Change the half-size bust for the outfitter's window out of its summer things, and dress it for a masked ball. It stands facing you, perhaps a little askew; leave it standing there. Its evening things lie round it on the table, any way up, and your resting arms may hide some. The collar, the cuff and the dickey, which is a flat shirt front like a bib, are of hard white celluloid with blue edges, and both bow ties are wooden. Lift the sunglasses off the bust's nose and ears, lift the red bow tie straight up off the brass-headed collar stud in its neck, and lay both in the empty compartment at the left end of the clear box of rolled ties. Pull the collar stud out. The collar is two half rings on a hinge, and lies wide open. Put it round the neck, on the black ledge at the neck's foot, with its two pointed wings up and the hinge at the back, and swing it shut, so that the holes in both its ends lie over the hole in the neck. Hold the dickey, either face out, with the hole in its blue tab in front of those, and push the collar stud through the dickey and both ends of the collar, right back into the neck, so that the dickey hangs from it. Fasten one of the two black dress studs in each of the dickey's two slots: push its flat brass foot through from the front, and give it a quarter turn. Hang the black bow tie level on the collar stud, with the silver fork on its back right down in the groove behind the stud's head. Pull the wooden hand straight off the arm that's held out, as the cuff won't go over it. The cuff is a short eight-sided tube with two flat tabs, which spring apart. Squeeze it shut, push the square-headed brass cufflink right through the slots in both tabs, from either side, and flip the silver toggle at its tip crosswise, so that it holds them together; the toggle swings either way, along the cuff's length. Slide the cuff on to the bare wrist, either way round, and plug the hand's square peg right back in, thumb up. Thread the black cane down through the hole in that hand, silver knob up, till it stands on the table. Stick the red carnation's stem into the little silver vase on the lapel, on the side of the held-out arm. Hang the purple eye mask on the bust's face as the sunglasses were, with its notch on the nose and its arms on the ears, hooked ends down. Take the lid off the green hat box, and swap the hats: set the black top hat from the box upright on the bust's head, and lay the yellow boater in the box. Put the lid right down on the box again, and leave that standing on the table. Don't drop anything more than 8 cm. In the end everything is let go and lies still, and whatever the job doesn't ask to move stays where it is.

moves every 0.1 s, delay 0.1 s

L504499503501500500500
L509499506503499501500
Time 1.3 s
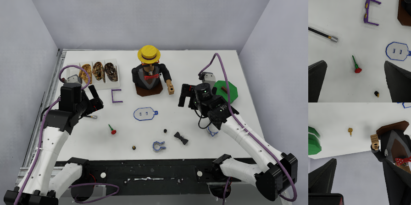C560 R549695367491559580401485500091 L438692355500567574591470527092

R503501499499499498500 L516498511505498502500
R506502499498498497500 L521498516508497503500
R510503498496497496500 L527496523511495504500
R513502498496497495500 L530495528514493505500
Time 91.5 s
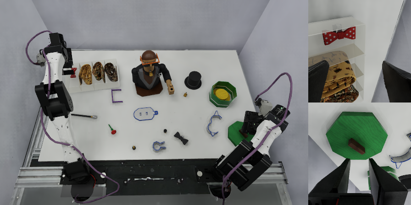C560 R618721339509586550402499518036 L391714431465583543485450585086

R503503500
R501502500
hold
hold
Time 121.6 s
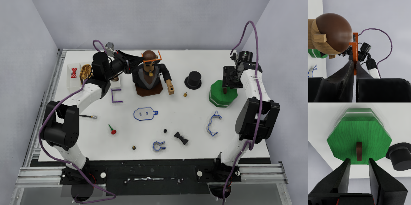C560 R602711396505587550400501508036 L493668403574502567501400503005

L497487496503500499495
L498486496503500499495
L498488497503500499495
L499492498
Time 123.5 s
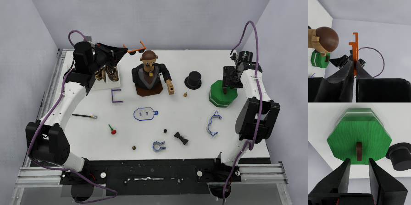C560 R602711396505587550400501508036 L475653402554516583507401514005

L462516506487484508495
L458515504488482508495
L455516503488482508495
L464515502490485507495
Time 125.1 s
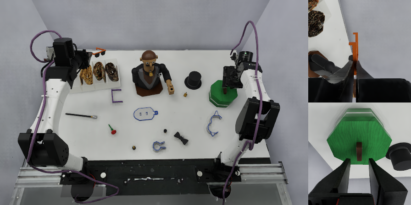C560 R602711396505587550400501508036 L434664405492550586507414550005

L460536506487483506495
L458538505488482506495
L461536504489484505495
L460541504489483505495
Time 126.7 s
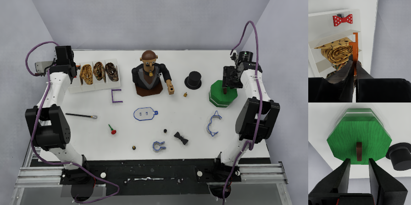C560 R602711396505587550400501508036 L402694409449563558493429570005

L483533494493492502495
L483533494493493502495
L484533494493493502495
L484534493492493502495
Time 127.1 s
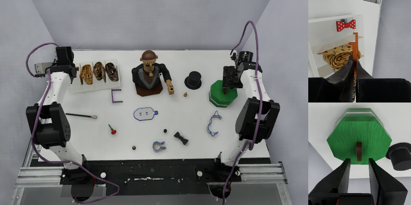C560 R602711396505587550400501508036 L400696409446564556491430571005

L485534493492493502495
L487531493493493501495
L488528493494494501495
L489526493494495501495
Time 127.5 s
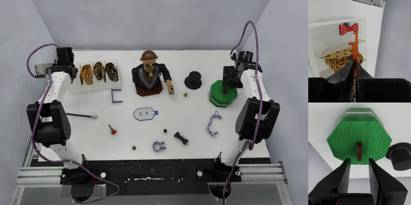C560 R602711396505587550400501508036 L398699409445564553490431572005

L490525493494495501495
L490526492494495501495
L490526492494495501495
L491524493494496500495
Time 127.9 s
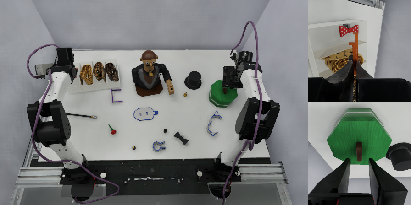C560 R602711396505587550400501508036 L398700409443564552489432572005

L494515495496497500495
L497505498
L500499498
L501498499
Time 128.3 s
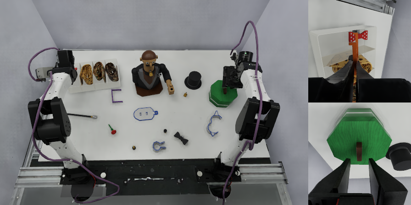C560 R602711396505587550400501508036 L395705408442566547487435575005

L502498499
L502498499
L502498499
L502498499
L502498499
L502498499
L502498499
L502498499
L502501500
L503503500502501500495
L504507499
L505509500
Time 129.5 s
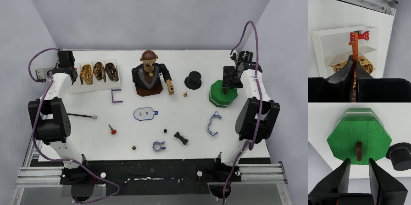C560 R602711396505587550400501508036 L395707407442567546487436576005

L504504503505500500495
L503501507507500501495
L503504508507500501495
L502507508507500501495
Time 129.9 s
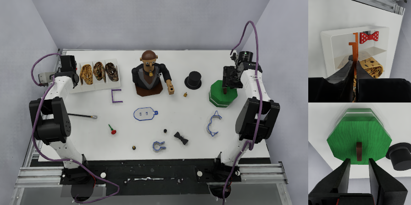C560 R602711396505587550400501508036 L396713405442568545486438577005

L501508509506499501495
L500509509506499501495
L500508510505500501495
L500511509504500501495
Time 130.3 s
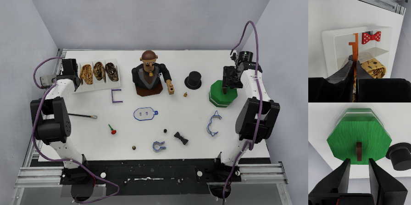C560 R602711396505587550400501508036 L396716405442567546486435575005

L500512507
L500514507501500500495
L500516506
L500516506
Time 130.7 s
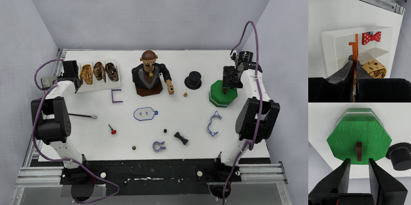C560 R602711396505587550400501508036 L396717405441565548486434574005

L500514505
L500511505
L500508505
L501507506
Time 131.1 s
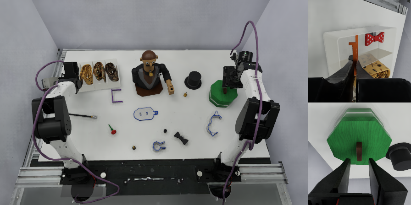C560 R602711396505587550400501508036 L396719405441566547486434574005

L500507505
L500508505
L501507504
L501504503
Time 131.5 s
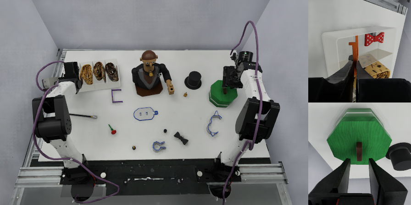C560 R602711396505587550400501508036 L396721406441566547486434574005

L501501502
hold
hold
hold
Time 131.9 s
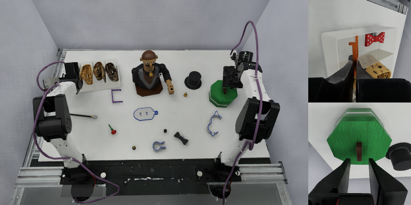C560 R602711396505587550400501508036 L396721407441565548486434574005

hold
L500500499499500500517
L500501499499500500517
L500497498499500500516
L500493498
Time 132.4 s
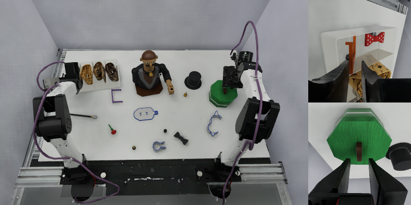C560 R602711396505587550400501508036 L396721407441565548486434574020

L500485497
L500478497498500500500
L500463498
L500447501
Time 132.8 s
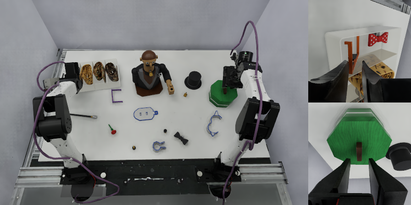C560 R602711396505587550400501508036 L397722405442567546486436576021

L500441502
L500441500504500501500
L500456497
L500472494
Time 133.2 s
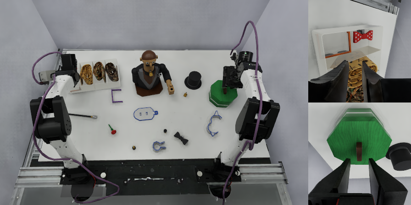C560 R602711396505587550400501508036 L396710408441566547486435574021

L500482495
L500483497
L500482499
L500483500503500500500
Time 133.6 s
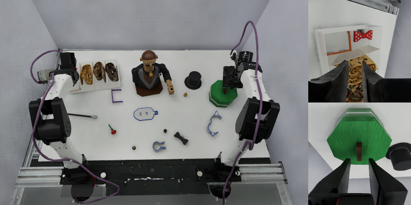C560 R602711396505587550400501508036 L397707406441567546486436575021

L500489501
L500497501
L500503501
L500505500
